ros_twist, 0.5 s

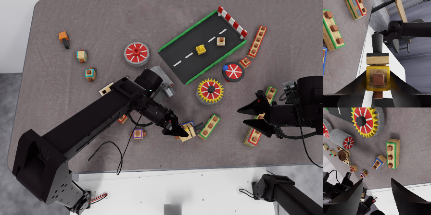R 221 -219 171, 22 61 -76, -60 -53 -60, 44. L 185 -39 150, -51 -77 -39, -50 -10 86, 31. Camera 76 32 765, 30 -1 -95, -5 -100 0

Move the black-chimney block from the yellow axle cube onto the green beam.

right_twist: {linear: {x: -0.048, y: 0.128, z: 0.042}, angular: {x: 0.54, y: 0.79, z: -0.03}}
right_gripper: {position: 0.044}
left_twist: {linear: {x: -0.023, y: -0.013, z: 0.029}, angular: {x: -0.01, y: 0.33, z: 0.01}}
left_gripper: {position: 0.000}
